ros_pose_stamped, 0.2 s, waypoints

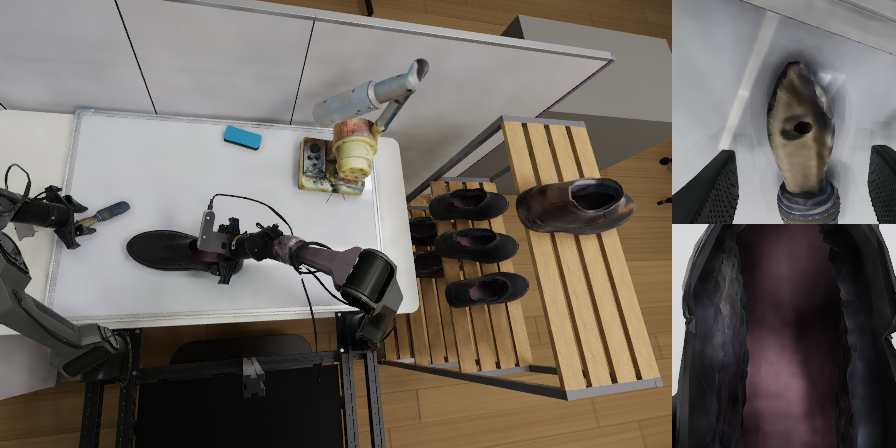R 215 72 94, 10 51 -86, 99 -16 2, 75. L 326 395 30, 16 -35 -92, 93 38 2, 55. Camera 2 7 1057, 27 -25 -93, -9 -97 24
right_pose: {position: {x: 0.2145, y: 0.0719, z: 0.0938}, orientation: {x: -0.733, y: -0.625, z: -0.212, w: 0.166}}
right_gripper: {position: 0.0748}
left_pose: {position: {x: 0.3257, y: 0.3951, z: 0.0302}, orientation: {x: 0.548, y: 0.813, z: -0.102, w: 0.166}}
left_gripper: {position: 0.0547}

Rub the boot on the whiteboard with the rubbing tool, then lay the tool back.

right_pose: {position: {x: 0.2194, y: 0.0699, z: 0.0937}, orientation: {x: -0.744, y: -0.612, z: -0.213, w: 0.165}}
right_gripper: {position: 0.0346}
left_pose: {position: {x: 0.3240, y: 0.3961, z: 0.0351}, orientation: {x: 0.547, y: 0.814, z: -0.103, w: 0.166}}
left_gripper: {position: 0.0548}
